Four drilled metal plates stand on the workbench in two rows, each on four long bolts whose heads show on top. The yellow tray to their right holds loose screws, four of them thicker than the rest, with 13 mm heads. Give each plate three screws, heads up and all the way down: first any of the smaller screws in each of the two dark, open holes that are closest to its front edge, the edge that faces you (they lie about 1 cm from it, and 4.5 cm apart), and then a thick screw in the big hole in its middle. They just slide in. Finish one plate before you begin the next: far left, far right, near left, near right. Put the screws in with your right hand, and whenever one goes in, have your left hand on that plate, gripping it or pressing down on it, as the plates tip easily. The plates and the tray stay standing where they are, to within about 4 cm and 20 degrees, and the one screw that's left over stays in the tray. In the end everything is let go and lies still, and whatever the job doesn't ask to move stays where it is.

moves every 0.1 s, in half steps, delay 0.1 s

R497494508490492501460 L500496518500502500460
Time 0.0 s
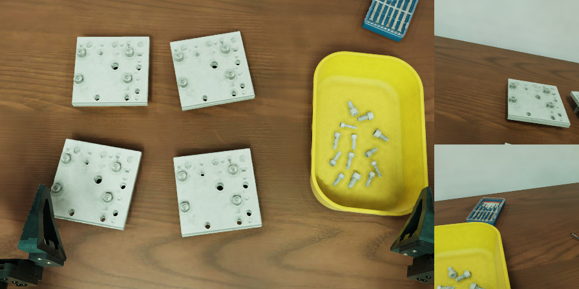C572 R575641273522515597597507477100 L439637276501513599599484501099

R492490515482484502460 L501492536498504500460
R487476525473472503460 L505504553490516503460
R478458529475464503460 L509510560485528504460
R472456533474458501471 L518502561487542506460
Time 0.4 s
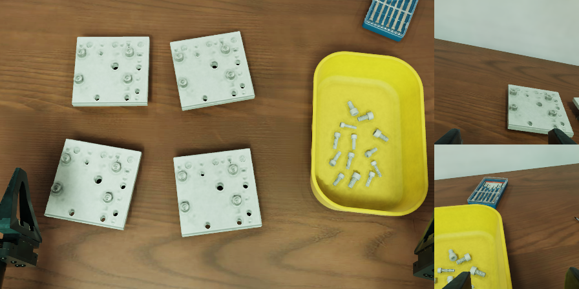C572 R575641276513533593599506485025 L437639284505519598599484498021

R466462532472454498491 L533490561491552507471
R468462532472454496500 L539484559495558507486
R472458533474454495500 L539486557497560510500
R473456535477456491500 L537488557499560510500
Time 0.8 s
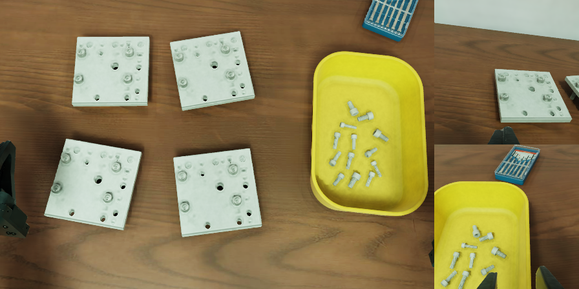C572 R572638280494553584600506503021 L440644294527529592596484477000

R477458535477456489500 L535490557501558510500
R479462536477456487500 L533486559502558512500
R483464538480458485500 L529488560504556513500
R483468540480458483500 L525490560506554515500
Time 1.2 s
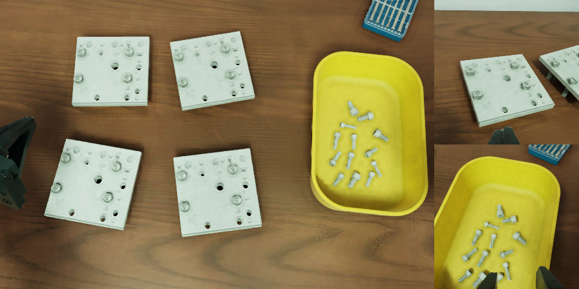C572 R570636284481568571598506520021 L444646303546536581589484457000

R483474540480458483500 L523494557506554515500
R483474542482456482500 L521496557508554515500
R483480542482456480500 L518494561512554514500
R483486542481456477500 L516496563516554514500
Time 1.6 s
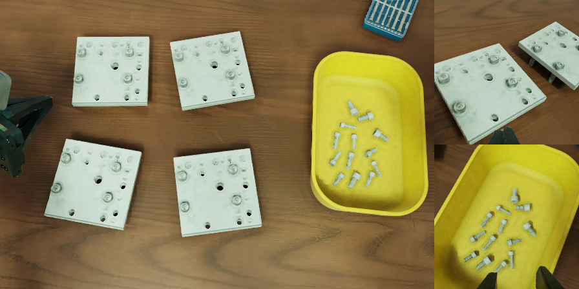C572 R567635290472582551591506541021 L447651312564545563575483436000

R487490541481458477500 L518496561516554514500
R493494541481460473500 L518498561518556514500
R495496542481460471500 L520498565522556515500
R497498538487466474500 L520502567526556515500
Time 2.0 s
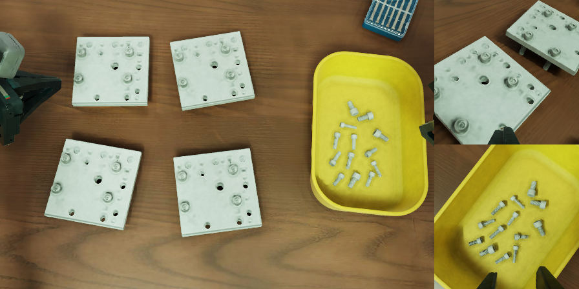C572 R565635294472590533583505556021 L448654320573550546561482422000

R500498532493472479500 L524506566527556513500
R504496519496484485500 L522510565528556514500
R504494513499490490500 L520512563529552512500
R503494508501494494500 L518508551529542508500
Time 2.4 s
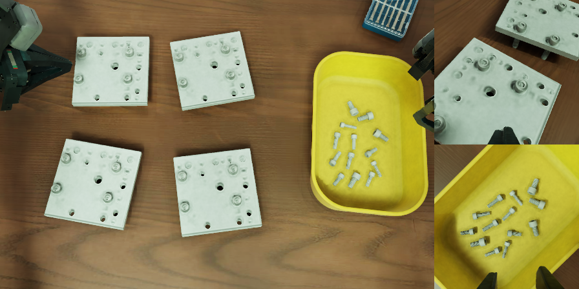C572 R564635298476593527577502564021 L450658328580555526540485409000

R501496506 L513514538527536508500
R501498506 L512516530522532505500
R501498506 L511520528518528504500
R499498504 L511522524516526504500
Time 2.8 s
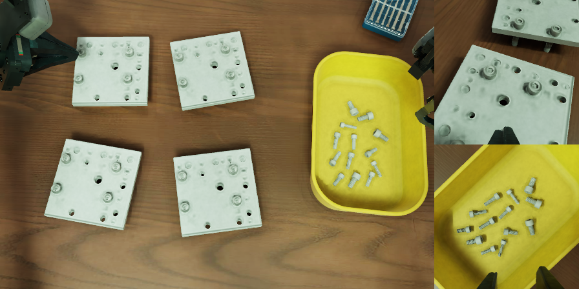C572 R565635298476593527576500565021 L451661332581556516524492403000

L510518519514520504500
L510516517514518504500
L508516513510516501500
L509520511508516501500
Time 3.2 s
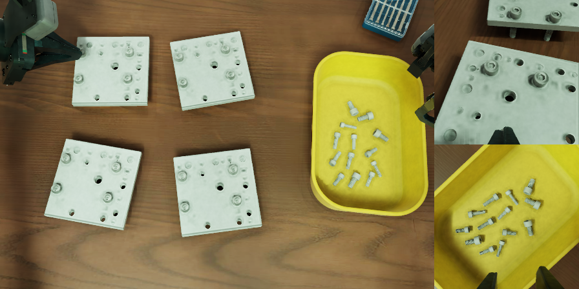C572 R565635298477593527575500566021 L452663333581558511517495402000

L509520511508514501500
L509516509508510499500
L509508509506506499500
L511504509504504497500
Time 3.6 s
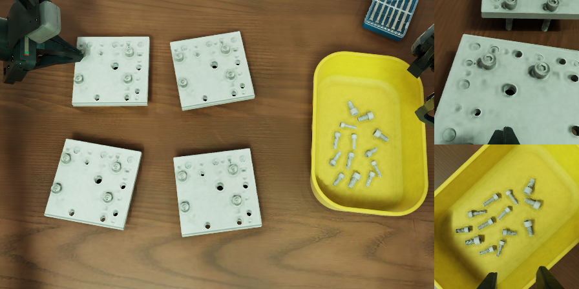C572 R565635298477593527575500566021 L451665333580559509513497401000

L511502509504504497500
L511502509
L509502505
L506500503
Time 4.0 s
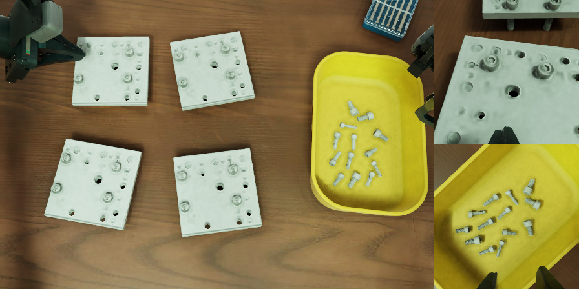C572 R565635298477593527575500566021 L452666334580559508511499401000

L504498502
L502496502
hold
hold
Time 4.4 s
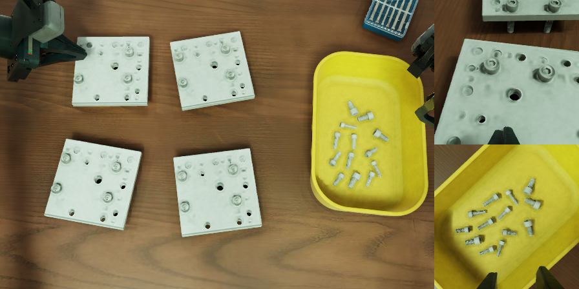C572 R565635298477593527575500566021 L453665334581558508511499401000

hold
hold
hold
R497516506496512498500
R495532509491522493500
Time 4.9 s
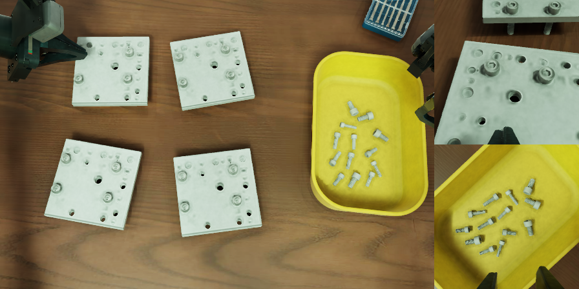C572 R565635298477594526576500566021 L453665334581558508511499401000

R490554513483534490500
R493574511477542487500
R497586508473548487500
R499588506472552486500
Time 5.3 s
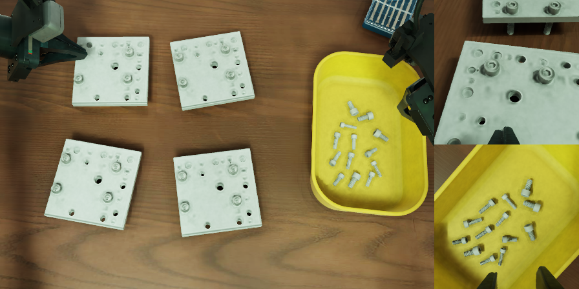C572 R561642302486596522584500555021 L453665334581558508511499401000

R501584504472554486500
R499582506473554489500
R501576510475554489500
R500570516479554489500
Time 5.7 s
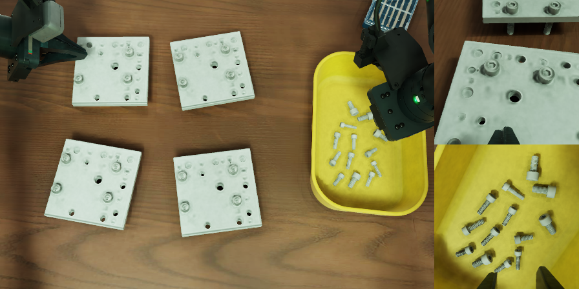C572 R558658303495600505595503531021 L453665334581558508511499401000

R500562518481552490500
R500554514483548492500
R503542510487540494500
R503534504489532495500
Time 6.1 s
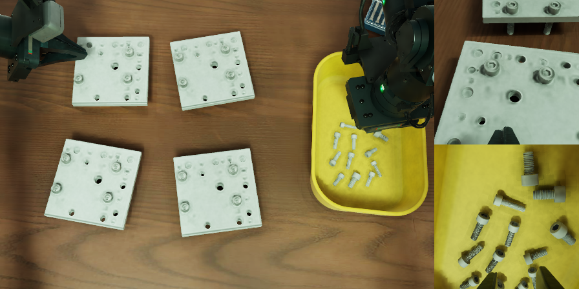C572 R557666305498600497599502513021 L453665334581558508511499401000

R504528502491528495500
R504526501492524497500
R504524501492520497500
R504522501494516497500
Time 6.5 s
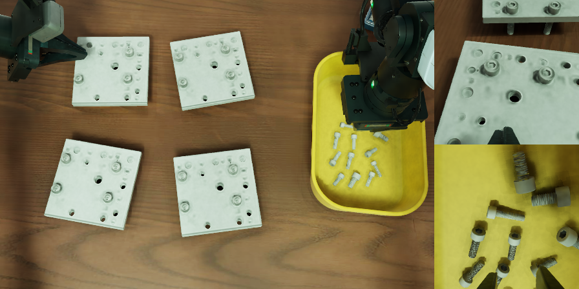C572 R557671305499600491600502501021 L453665334581558508511499401000

R504516501496514498500
R504516499496512498500
R504518501496512498500
R504520501496510498500
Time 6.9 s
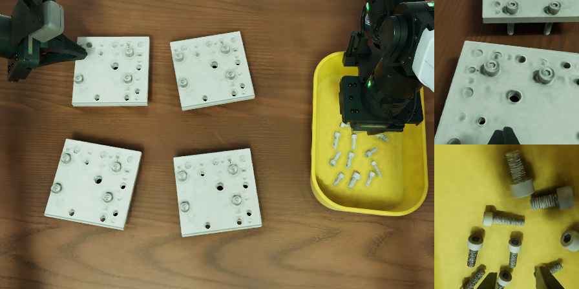C572 R557673305498599489600501497021 L453665334581558508511499401000

R504514501496508498500
R504508501
R504504502
R504502501
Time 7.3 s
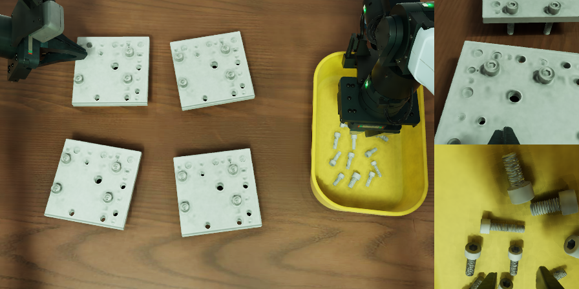C572 R557674305498599488600501494021 L453665334581558508511499401000

R504504501
R504504499
R504504499
R504502499
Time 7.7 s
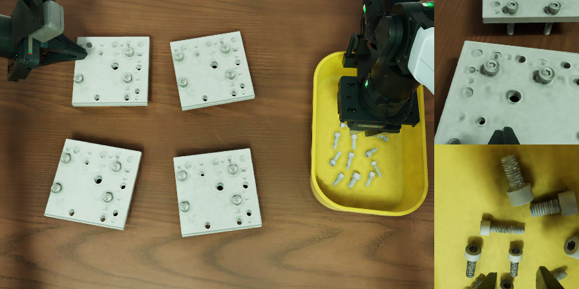C572 R557674305498599488600501494021 L453665334581558508511499401000

hold
hold
hold
hold
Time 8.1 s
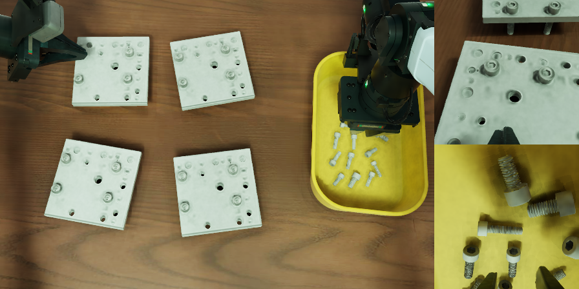C572 R557674305499599488600500493021 L453665334581558508511499401000

R498506500500500502490
R498512502498500502490
R496518501498500502495
R496514503
R496510503500500502504
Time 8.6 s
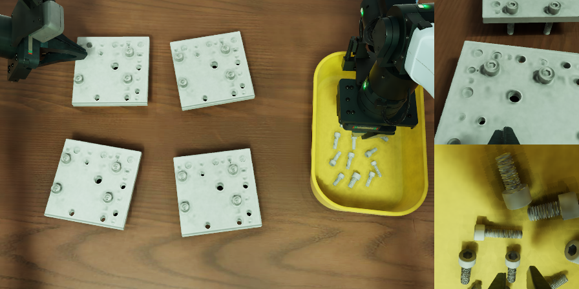C572 R557676305499599486600500493011 L453665334581558508511499401000

R496512503
R496516503499500504500
R496514503
R496514501498500504500
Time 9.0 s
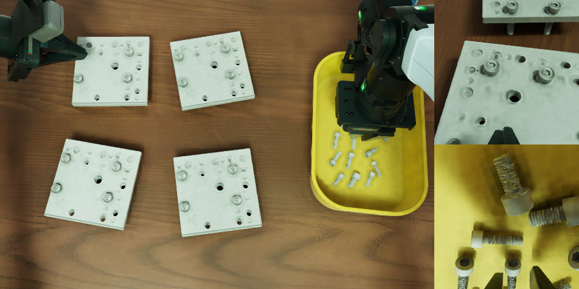C572 R557678304499599484600500493014 L453665334581558508511499401000

R494514501
R494512503
R494508503
R494508503499500504500
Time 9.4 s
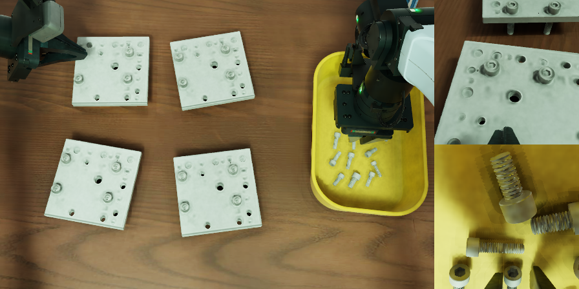C572 R557680304499599483600499493014 L453665334581558508511499401000

R494508501
R494510501
R494506503
R494506501
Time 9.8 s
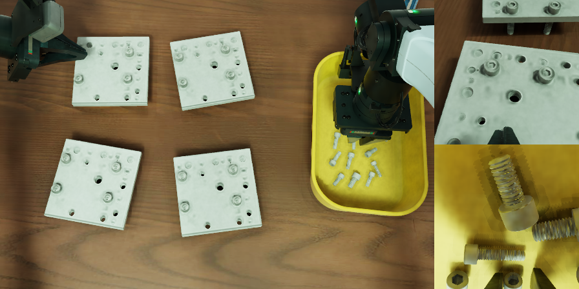C572 R557681304499598482600499493014 L453665334581558508511499401000

R494508499499500504500
R494510499
R494512499
R494514497498500504500
R494516497
R494518497
R500500500500500500500
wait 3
R499502504502500500495 L500500500500500500504
R500502502502500500495
R500500500500500500493
R500500500500500500494
R500502500500500500495
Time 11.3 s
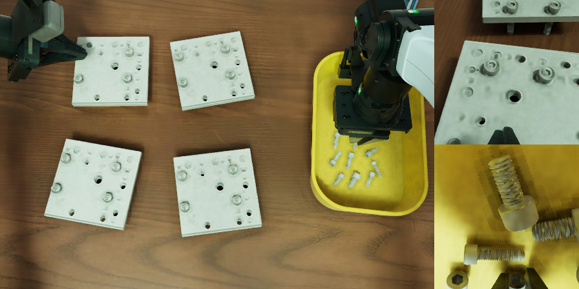C572 R557681304499598482600499493008 L453665334581558508511499401000

R500502500500500500495
R500500500500500500495
R499478506506500501504 L496512499497500506500
R498456514514500502500 L490524497497500510500
R497432520522500501500 L488530496496502512500
R497406526530500502500 L489534495494502513500
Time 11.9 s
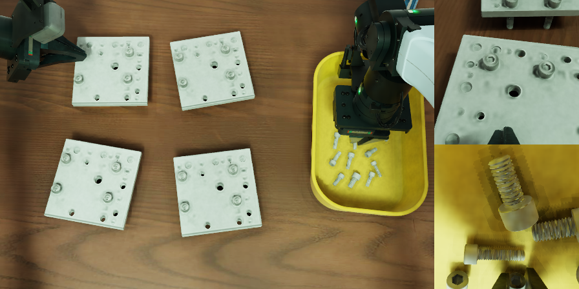C572 R557680304499599483600499493008 L452667334579560507510498401000

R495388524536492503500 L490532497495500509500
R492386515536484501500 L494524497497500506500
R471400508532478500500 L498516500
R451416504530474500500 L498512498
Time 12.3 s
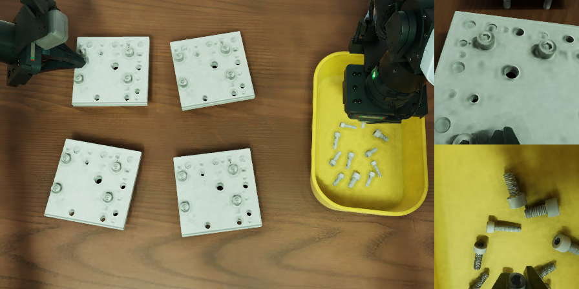C572 R556664309499600502600501496007 L451670333577563506510497401000

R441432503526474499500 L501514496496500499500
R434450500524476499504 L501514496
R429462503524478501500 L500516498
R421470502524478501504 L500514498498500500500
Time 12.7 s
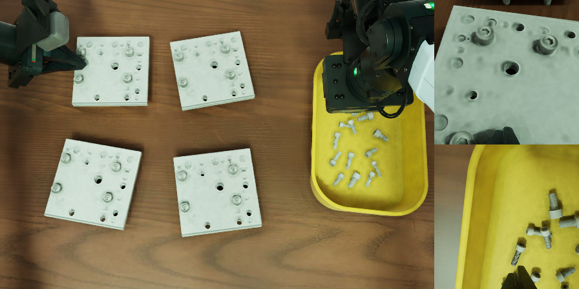C572 R544657311497599516600501510000 L451672333577563505510495401000

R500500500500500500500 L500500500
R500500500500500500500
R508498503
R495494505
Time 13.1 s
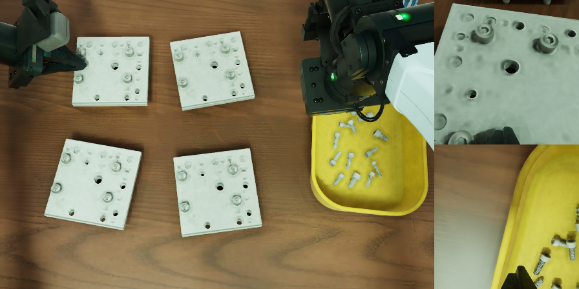C572 R541657312497598518599501513000 L451672333577563505510495401000

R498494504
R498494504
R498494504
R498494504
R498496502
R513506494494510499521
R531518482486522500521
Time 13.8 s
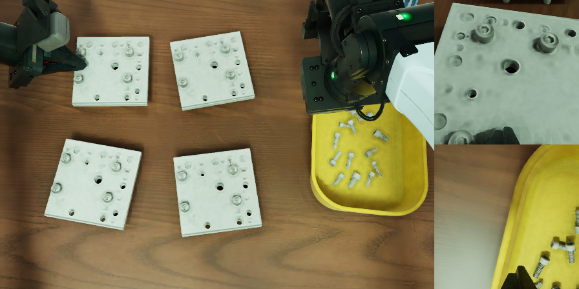C572 R541657312497598518599501512008 L451672333577563505510495401000

R542536471480534499513
R550546472478538499500
R546544472478534499500
R536548472478530499500
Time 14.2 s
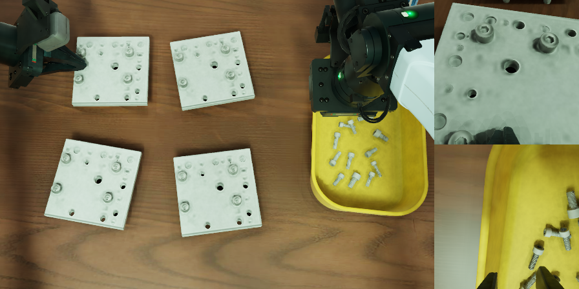C572 R546662310499600510600502496020 L451672333577563505510495401000

R525548475480526499500
R519546478482524500500
R517540480482522502500
R515532480484518502500
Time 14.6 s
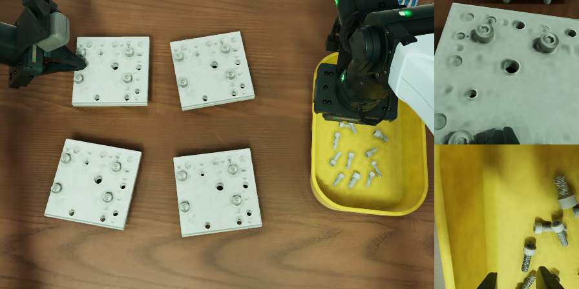C572 R548668308500600502599501485020 L451672333577563505510495401000

R514524486488516502500
R509518489492512503500
R507518491492512503500
R505522491492510503500
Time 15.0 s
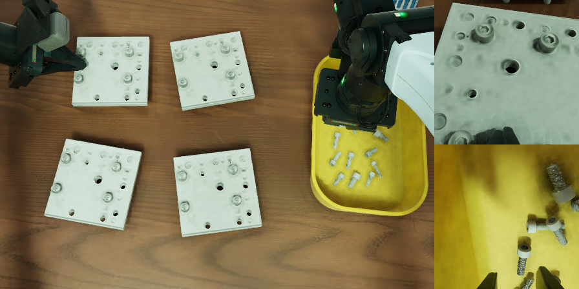C572 R548671307500600500598500481020 L451672333577563505510495401000

R505520491492510503500
R505514491494508503500
R505508493494506503500
R507506493496504503500
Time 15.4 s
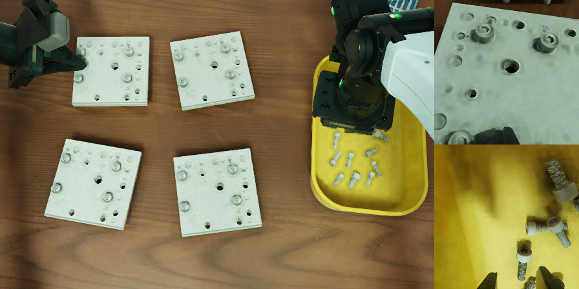C572 R549673307500600498598499478020 L451672333577563505510495401000

R505504493496504503500
R505504493496504503500
R505502495
R502502496
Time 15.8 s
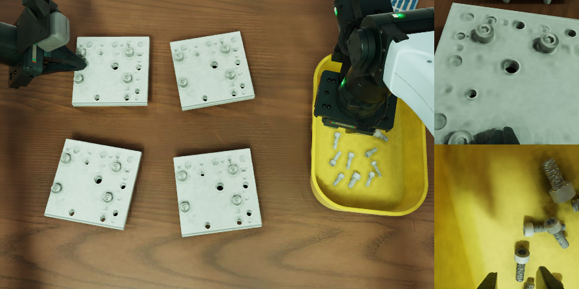C572 R549673307499600497597501476020 L451672333577563505510495401000

R501502496
hold
hold
hold
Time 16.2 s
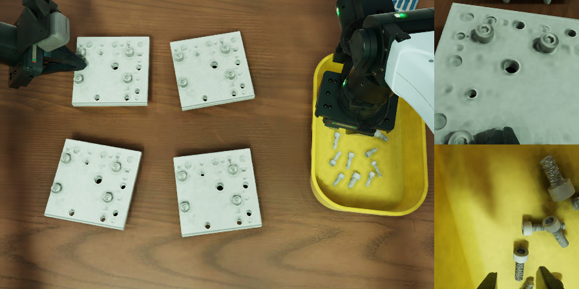C572 R549673306498600496597501476020 L451672333577563505510495401000

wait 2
R502510502498498498500
R504520502
R504526502497498496500
R504524502
R503520504
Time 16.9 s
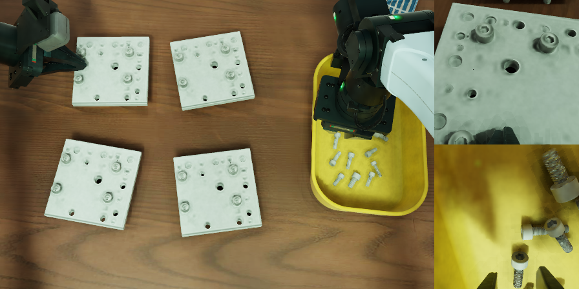C572 R549677305499600492597499476020 L451672333577563505510495401000

R503516504501498496500
R504518501499498496500
R504520499497498496500
R504518499
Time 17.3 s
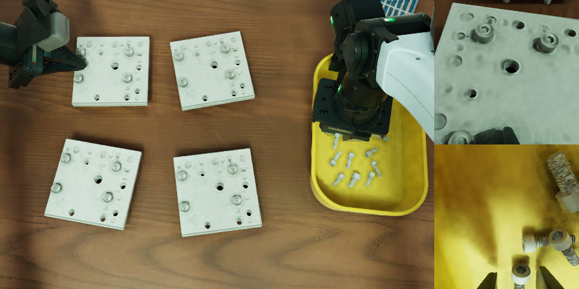C572 R549680305499600490597499476020 L451672333577563505510495401000

R504514499499498496500
R504510501
R504508501
R504504502
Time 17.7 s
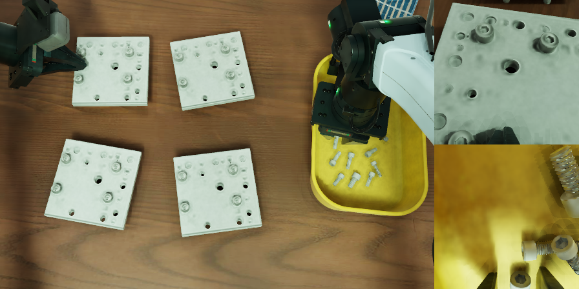C572 R549681305499599489597498476020 L451672333577563505510495401000

R504504502
R504504502
R504502502
R504502502
R504502502
R504502502501498496494
R504502501500498498494
R504502501500498498490
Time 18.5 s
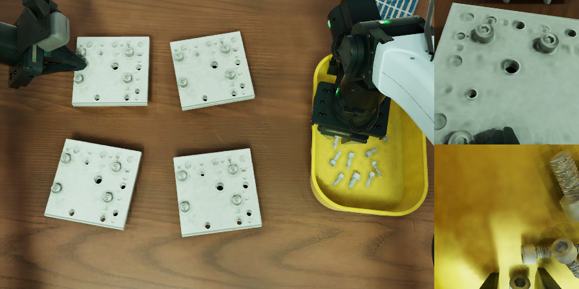C572 R550681305500599490597498476015 L451672333577563505510495401000

R500502498500498498491
R501502496498498500493
R501502496498500500494
R499502496498500500495
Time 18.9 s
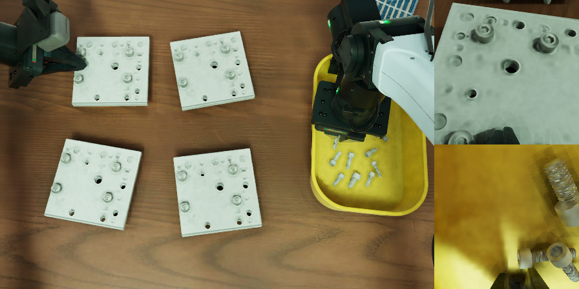C572 R550681306501600490597497476009 L451672333577563505510495401000

R499502496498500500495
R498480504506500501504 L500502500
R497458510512500502500
R496432516520500503500
R495406524528500506500
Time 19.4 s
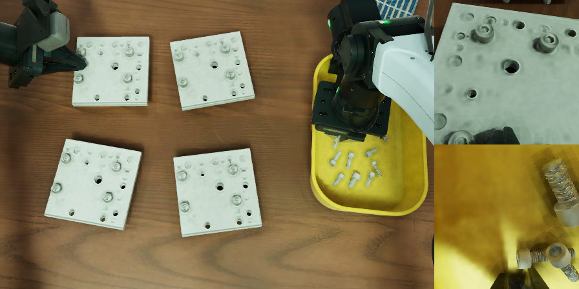C572 R550679306501600493597497476009 L451672333577563505510495401000

R491388523534490504500
R488386517536482501500
R472394513534476498500
R456402513535472496500
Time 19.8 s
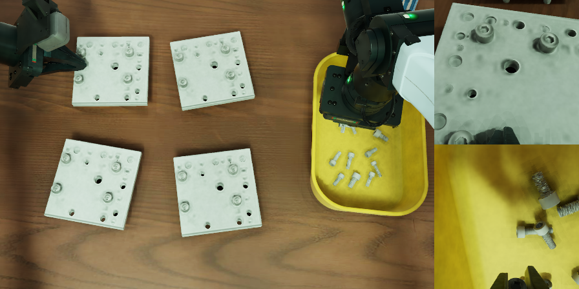C572 R550666309501600507598500482009 L451672333577563505510495401000

R454422510529476498500
R444438509528476500500 L500506500
R432450511528478500500 L500510500
R433456507526478501500 L500510498
